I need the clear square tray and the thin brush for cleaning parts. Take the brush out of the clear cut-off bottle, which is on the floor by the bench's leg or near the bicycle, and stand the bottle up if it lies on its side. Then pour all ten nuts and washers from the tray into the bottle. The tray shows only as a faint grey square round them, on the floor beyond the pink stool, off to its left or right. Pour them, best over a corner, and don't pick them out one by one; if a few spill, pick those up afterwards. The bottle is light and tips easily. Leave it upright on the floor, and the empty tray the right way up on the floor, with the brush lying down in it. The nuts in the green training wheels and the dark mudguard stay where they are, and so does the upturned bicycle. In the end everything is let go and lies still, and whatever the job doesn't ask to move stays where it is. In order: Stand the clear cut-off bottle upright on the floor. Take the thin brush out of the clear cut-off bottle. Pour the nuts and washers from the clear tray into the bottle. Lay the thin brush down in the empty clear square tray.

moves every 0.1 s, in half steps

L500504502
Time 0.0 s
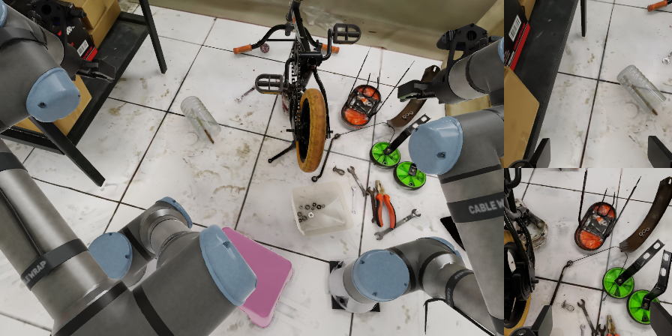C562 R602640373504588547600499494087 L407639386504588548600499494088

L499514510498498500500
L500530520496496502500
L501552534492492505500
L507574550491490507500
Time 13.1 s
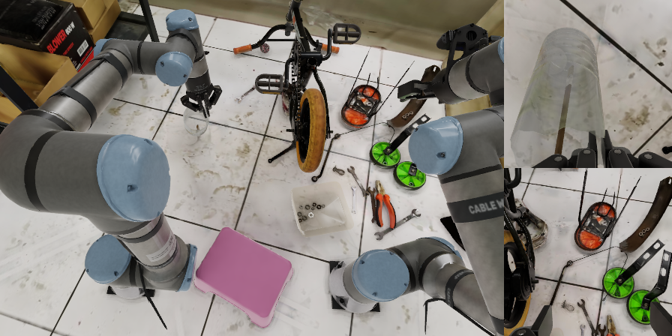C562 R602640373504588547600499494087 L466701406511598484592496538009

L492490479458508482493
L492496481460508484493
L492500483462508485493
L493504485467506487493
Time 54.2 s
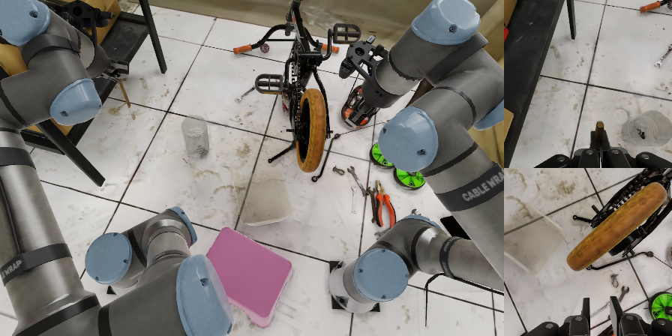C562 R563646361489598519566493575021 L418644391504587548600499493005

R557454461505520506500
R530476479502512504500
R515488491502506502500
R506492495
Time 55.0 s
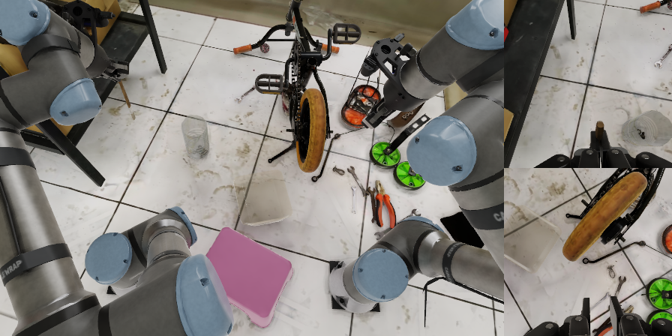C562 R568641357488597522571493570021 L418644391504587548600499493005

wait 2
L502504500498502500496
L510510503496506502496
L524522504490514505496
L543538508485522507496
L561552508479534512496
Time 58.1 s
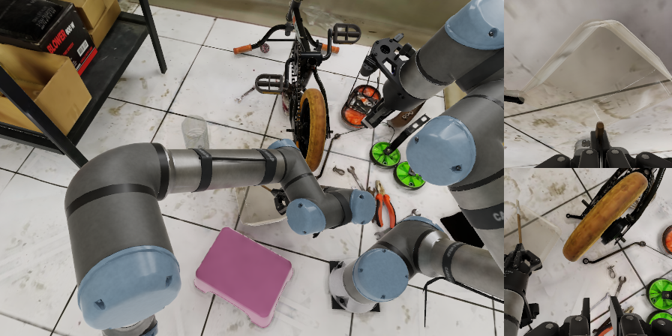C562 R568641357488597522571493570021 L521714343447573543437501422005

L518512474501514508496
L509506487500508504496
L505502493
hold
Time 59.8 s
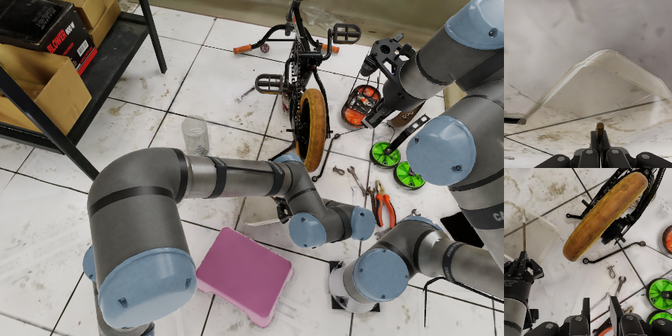C562 R568641357488597522571493570021 L523723341448571547434500425005

L498534498
L498532498
L498530498500498500496
L498530498
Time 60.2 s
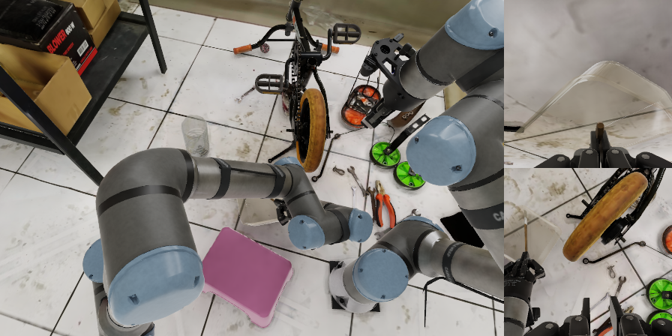C562 R568641357488597522571493570021 L523727341448571546434500425005

L498528498
L498526498
L496524498
L496522498
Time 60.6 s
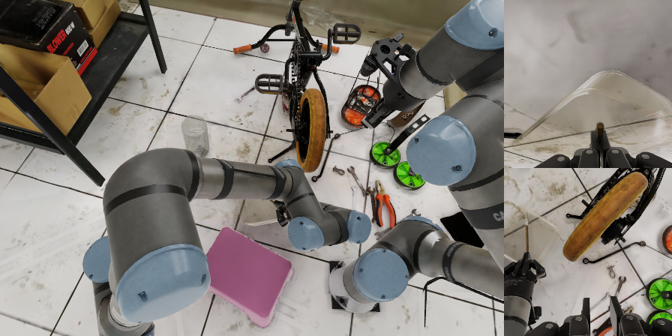C562 R568641357488597522571493570021 L523730341447571546434500425005

L496520498
L498518498
L498516498
L498516498
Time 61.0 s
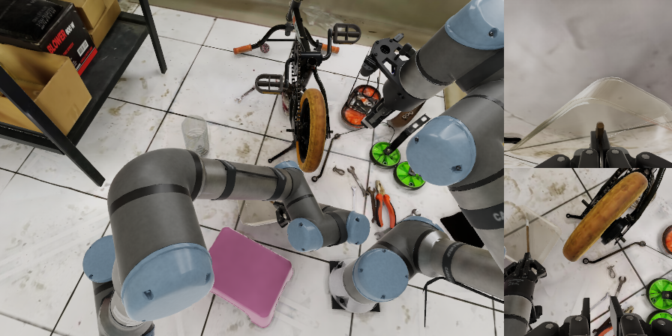C562 R568641357488597522571493570021 L523732341447571546434500425005

L498514498
L498512498
L498512498
L498512498
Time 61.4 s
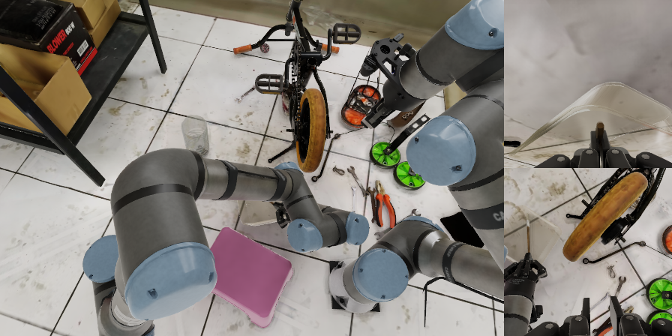C562 R568641357488597522571493570021 L523733341447571546434500425005

L496510498
L496510498
L496510498
L498510498
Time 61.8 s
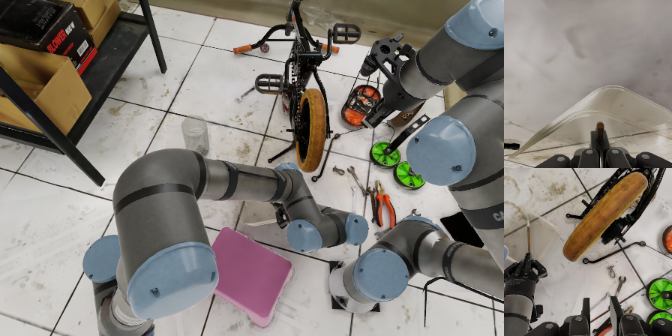C562 R568641357488597522571493570021 L523734341447571546434500425005

L498510498
L498510498
L498510498
L498510498
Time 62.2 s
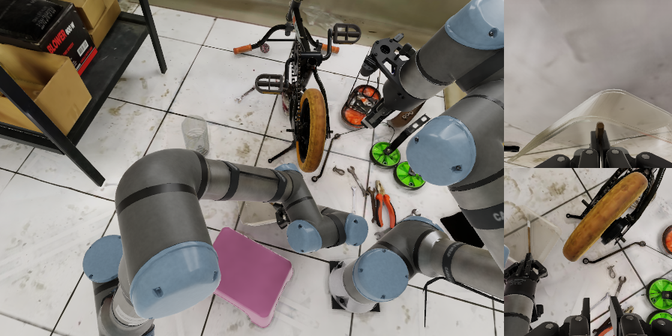C562 R568641357488597522571493570021 L523735341447571546434500425005

L496508498
L496506498
L496504498
L498502498
L498502498
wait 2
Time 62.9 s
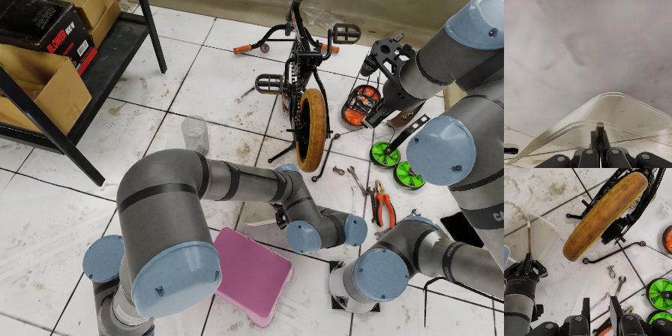C562 R568641357488597522571493570021 L523736340447571546434500425005

L498500498500498500515
L498500498500498500515
L500500500500498500515
L500498500500500500515
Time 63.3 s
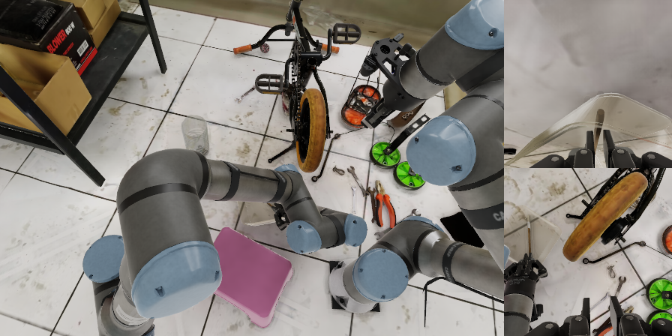C562 R568641357488597522571493570021 L522736340447571546435500424016

L504486500500500500507
L506474499
L508462497
L510454495
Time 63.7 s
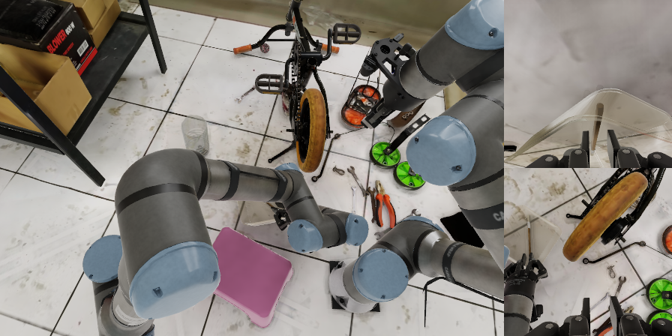C562 R568641357488597522571493570021 L523734340446571545435499424020

L510450495
L510448495
L508458495
L508456495
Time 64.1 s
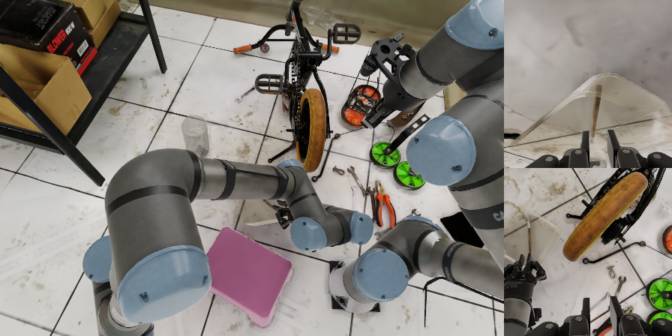C562 R568641357488597522571493570021 L523728339446571545435499424020

L508456495
L508452495
L510450495
L510448495
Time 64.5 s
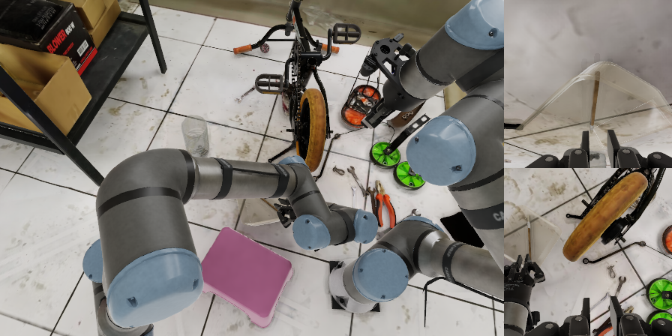C562 R568641357488597522571493570021 L524723339446571546435499424020

L509448493
L508456495
L506468495
L504478498
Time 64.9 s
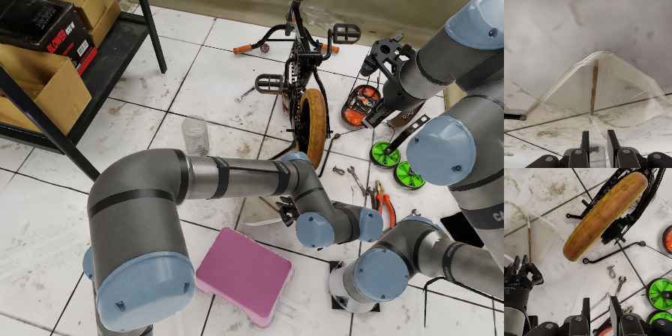C562 R568641357488597522571493570021 L525719338446571546435499424020

L504486500
L504490500
L502494500
hold
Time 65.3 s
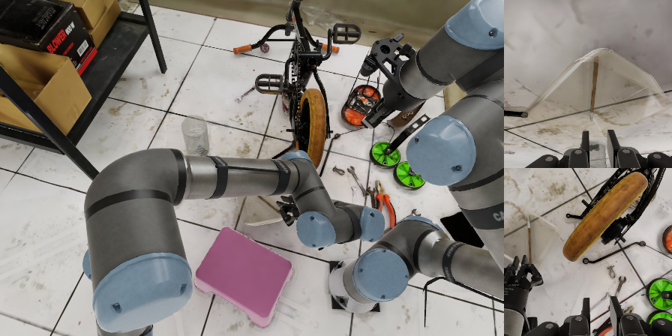C562 R568641357488597522571493570021 L525717338447571546435500424020

hold
hold
hold
hold
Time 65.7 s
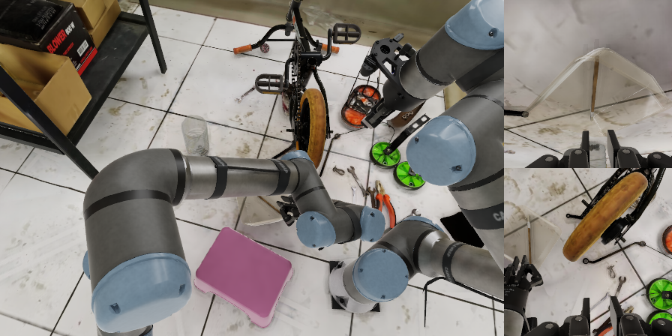C562 R568641357488597522571493570021 L525717338447571546435500424020

hold
hold
hold
hold
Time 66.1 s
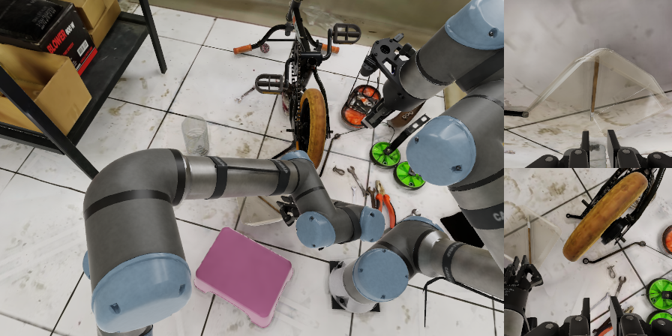C562 R568641357488597522571493570021 L525717338447571546435500424020

hold
hold
hold
hold
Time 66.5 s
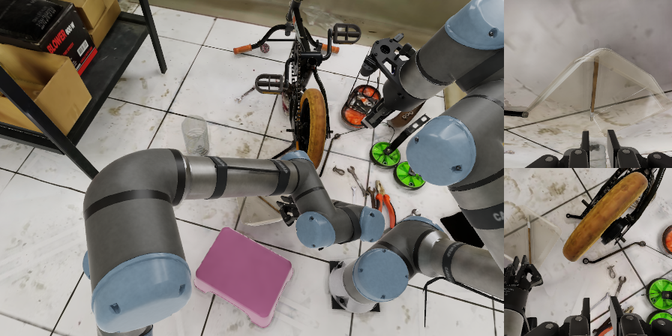C562 R568641357488597522571493570021 L525717338447571546435500424020

done
